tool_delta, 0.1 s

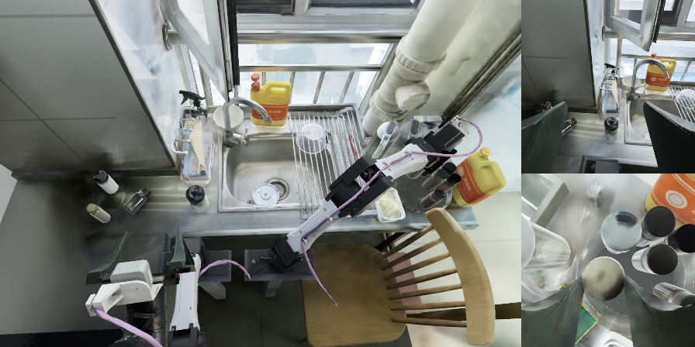R 577 826 512, 62 64 45, 59 0 -81, 45. L -182 503 150, -13 -18 97, 99 0 14, 87. Camera 962, 2 88 48, 100 -2 0

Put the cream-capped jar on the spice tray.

R484497508500498500455 L500500500500500500501
